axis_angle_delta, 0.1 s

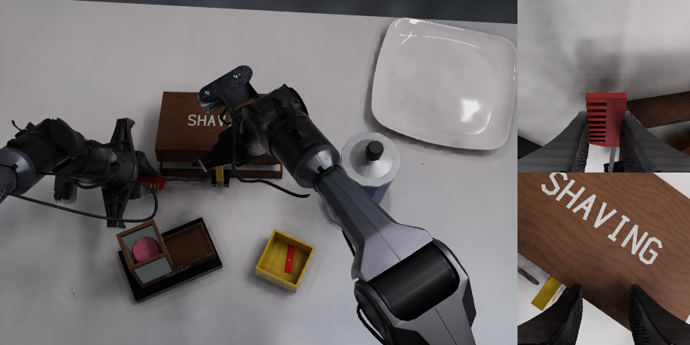R 424 21 98, 28 21 -94, 61 -79 0, 32. L 372 170 34, 18 -43 -89, 98 3 18, 22. Camera 8 -37 985, 38 3 -92, 8 -100 0

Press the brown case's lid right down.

right position: 0.0 0.1 -1.7; rotation: -0.34 0.49 0.81 0.4; gripper: 3.2
left position: 0.1 0.2 -0.5; rotation: -0.06 -0.43 0.90 0.9; gripper: 0.0
